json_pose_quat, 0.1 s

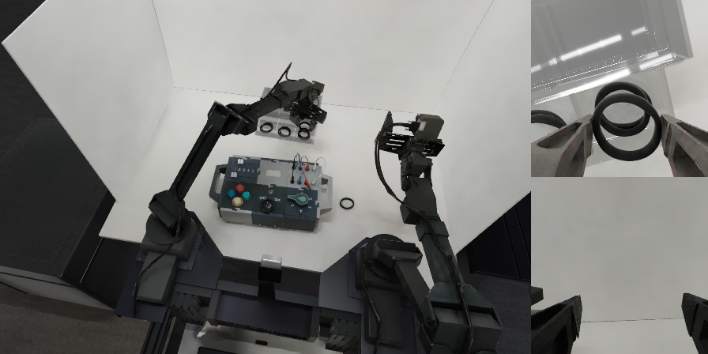R 293 -285 373, 100 4 -3, 4 -100 -6, 67. L 496 -40 94, 17 -8 -98, -37 -93 1, 44. Camera -340 -30 976, 55 9 -83, 16 -99 0
{"right": {"position": [0.293, -0.285, 0.373], "rotation": [0.036, -0.717, 0.006, -0.696], "gripper": 0.067}, "left": {"position": [0.496, -0.040, 0.094], "rotation": [0.025, 0.978, -0.187, 0.090], "gripper": 0.044}}

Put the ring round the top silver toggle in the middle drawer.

{"right": {"rotation": [0.037, -0.716, 0.006, -0.697]}, "left": {"position": [0.495, -0.036, 0.073], "rotation": [0.021, 0.979, -0.186, 0.082], "gripper": 0.024}}
